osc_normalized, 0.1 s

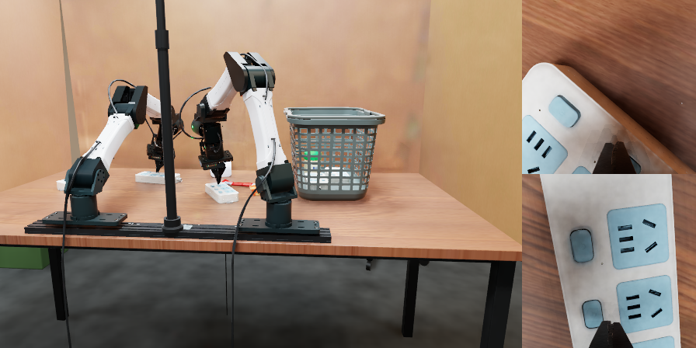R 333 -34 58, 24 -5 -97, 37 -92 14, 0. L 555 248 44, 27 35 -90, 43 -88 -22, 0. Camera -954 -287 381, 97 8 -22, 9 -100 0

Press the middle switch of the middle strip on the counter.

[0.000, 0.000, 0.000, 0.000, 0.000, 0.000, 1.00, 0.000, 0.000, 0.000, 0.000, 0.000, 0.000, 1.00]
